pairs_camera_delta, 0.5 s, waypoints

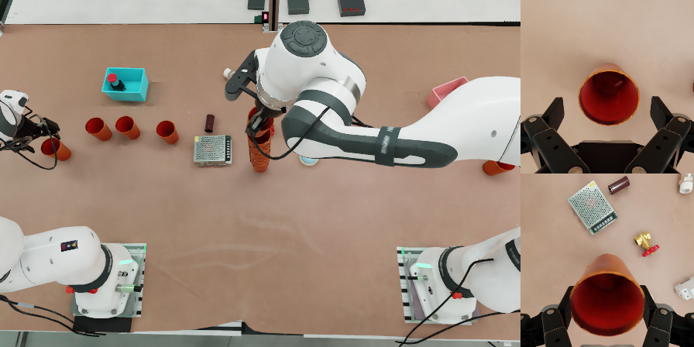R 0 -137 808, -21 19 96, 54 -80 27, 68. L -732 -100 1066, 0 30 95, 84 -51 17, 88. Camera 1061, -1 -32 -95

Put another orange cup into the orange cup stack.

R: position x=+2 y=+1 z=+0 rotation rx=+0.1 ry=+0.1 rz=+0.3 grip=-40 | L: position x=+1 y=-1 z=+1 rotation rx=+0.2 ry=+0.0 rz=-0.3 grip=+1
